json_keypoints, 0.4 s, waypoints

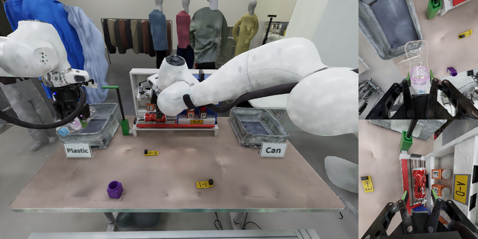R 644 107 141, 43 26 -86, 89 2 45, 72. L 455 403 195, 0 0 -100, -25 -97 0, 54. Camera -58 15 561, 83 -3 -55, -2 -100 2
{"right": {"points": [592.6, 75.2, 244.3, 603.3, 105.7, 119.9, 685.4, 107.9, 161.5]}, "left": {"points": [455.3, 402.4, 314.6, 446.1, 366.8, 194.5, 464.4, 438.8, 194.7]}}

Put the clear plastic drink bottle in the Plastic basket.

{"right": {"points": [592.4, 74.4, 244.8, 603.1, 105.0, 120.4, 685.1, 107.0, 162.0]}, "left": {"points": [608.5, 446.9, 301.1, 606.8, 430.2, 181.1, 608.4, 464.2, 181.2]}}
